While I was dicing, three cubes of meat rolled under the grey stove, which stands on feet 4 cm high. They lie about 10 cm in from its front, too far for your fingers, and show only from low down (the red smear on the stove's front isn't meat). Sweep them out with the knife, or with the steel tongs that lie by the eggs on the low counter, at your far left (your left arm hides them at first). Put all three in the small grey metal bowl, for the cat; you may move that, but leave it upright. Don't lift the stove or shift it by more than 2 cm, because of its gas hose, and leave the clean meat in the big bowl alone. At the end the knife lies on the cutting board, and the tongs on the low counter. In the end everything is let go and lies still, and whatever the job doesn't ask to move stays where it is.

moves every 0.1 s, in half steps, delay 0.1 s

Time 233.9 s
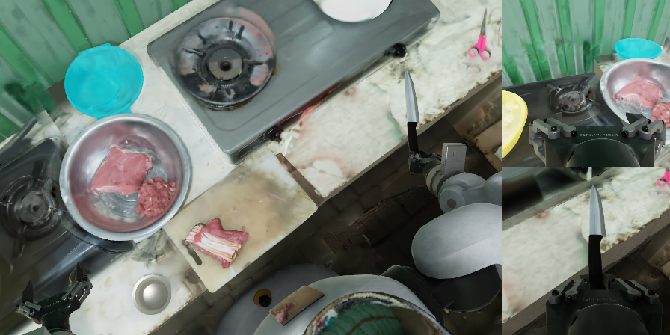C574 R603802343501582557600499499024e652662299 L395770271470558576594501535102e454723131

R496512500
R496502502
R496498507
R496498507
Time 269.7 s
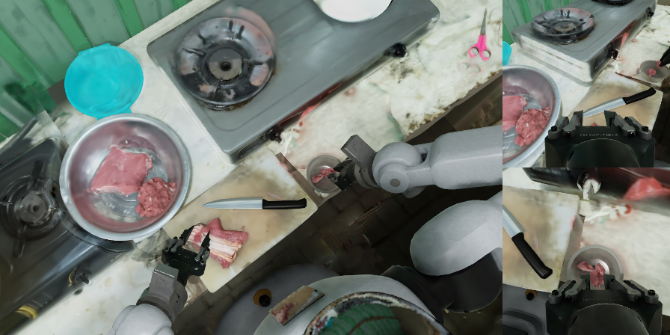C574 R550801332473593525564498576021e646683314 L473773293526567569594499465035e403691171

R497498501
R497498501
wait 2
R497506501
R497514501
R498530499
R498538499
R499534497498500499515
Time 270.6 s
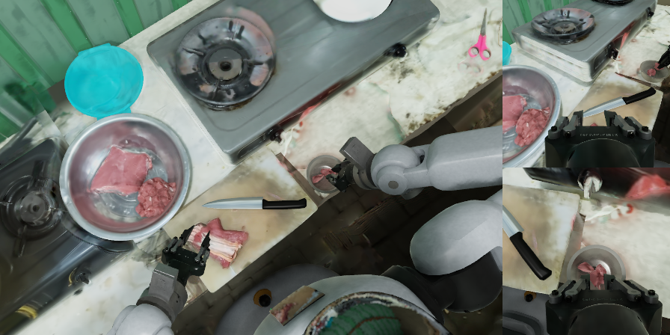C574 R549806332473593525564498577021e646686315 L473773293526567569594499465035e403691171

R499526497498500499515
R500514500500502500513
R500506500
hold
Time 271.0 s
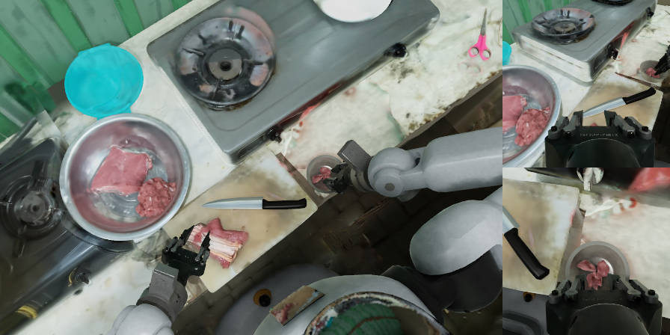C574 R549809332473593525565498576035e645689316 L473773293526567569594499465035e403691171

hold
hold
R500492500
R501484498
R508462503
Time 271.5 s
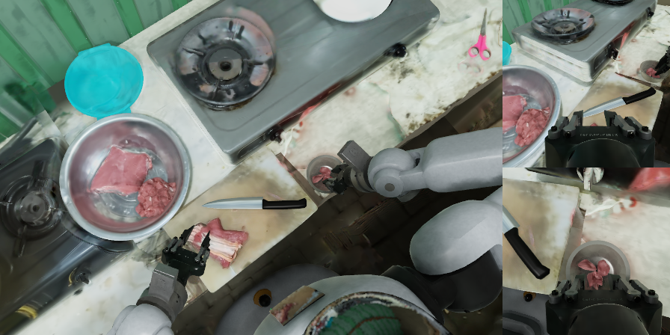C574 R549808331473593525565498576035e646686315 L473773293526567569594499465035e403691171

R514446504
R531432507500498500506
R548428506500498500506
R561436512503500499510
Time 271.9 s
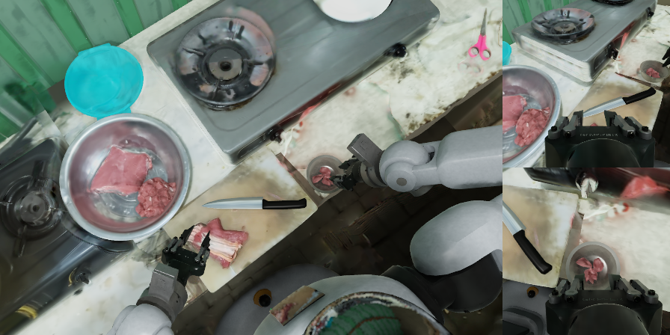C574 R556796332473593524564499577040e648673309 L473773293526567569594499465035e403691171

R560444509503502499508
R545462507501502498507
R527476505e492444479
R512488503e492468495
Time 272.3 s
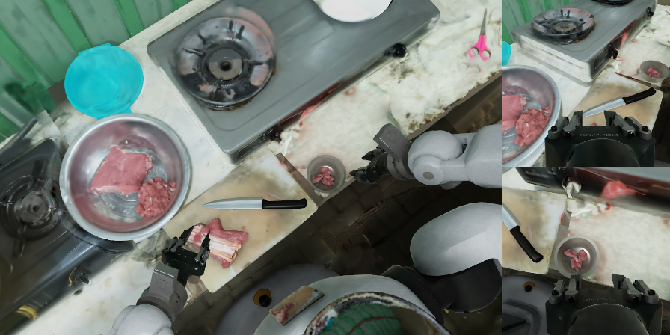C574 R564788333473593525565498576049e650658301 L473773293526567569594499465035e403691171

R507496500
hold
hold
hold
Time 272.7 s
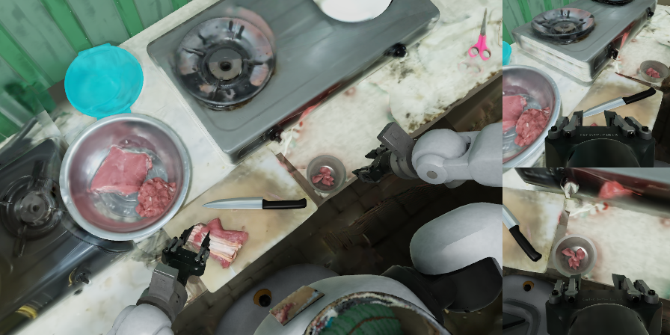C574 R565787333474593525565498576049e649655300 L473773293526567569594499465035e403691171

hold
hold
hold
hold
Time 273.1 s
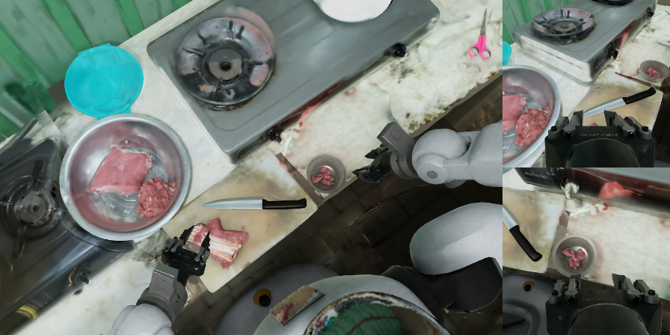C574 R565787333474593525565498576049e649655300 L473773293526567569594499465035e403691171

hold
hold
hold
hold
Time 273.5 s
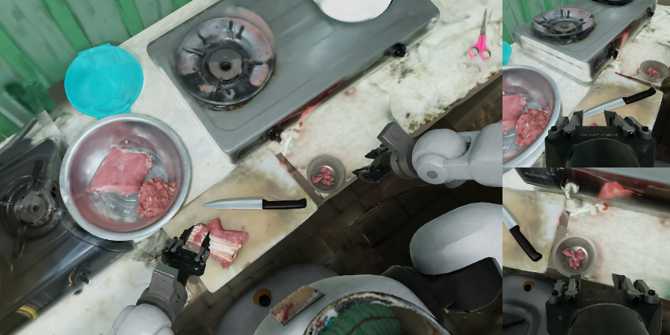C574 R565787333474593525565498576049e649655300 L473773293526567569594499465035e403691171

hold
hold
hold
hold
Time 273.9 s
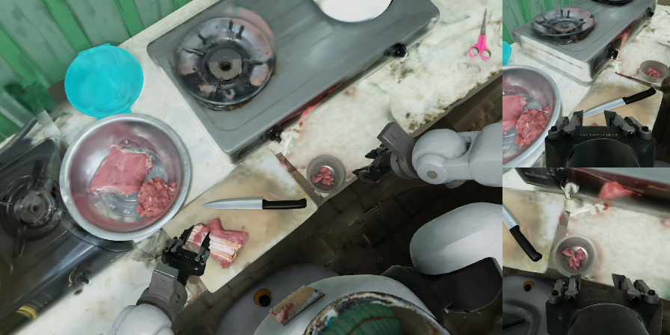C574 R565787333474593525565498576049e649655300 L473773293526567569594499465035e403691171

done
